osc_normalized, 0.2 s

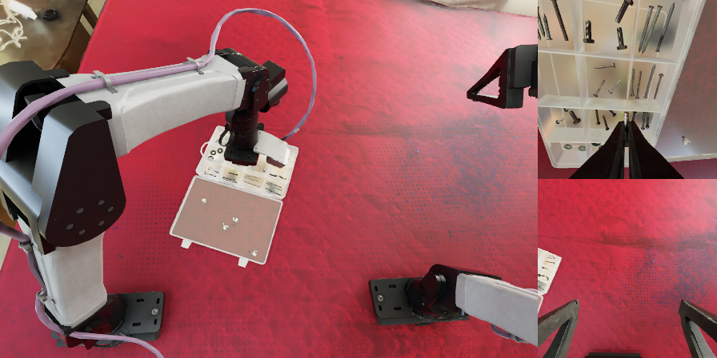R 279 -351 319, 48 0 -88, 2 -100 1, 90. L 313 42 69, -4 3 -100, -97 24 5, 3. Camera 50 12 562, 40 -4 -92, -5 -100 2

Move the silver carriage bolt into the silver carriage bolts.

[0.000, 0.000, 0.000, 0.000, 0.000, 0.000, -1.00, 0.011, 0.131, -0.001, -0.002, 0.004, -0.014, 1.00]
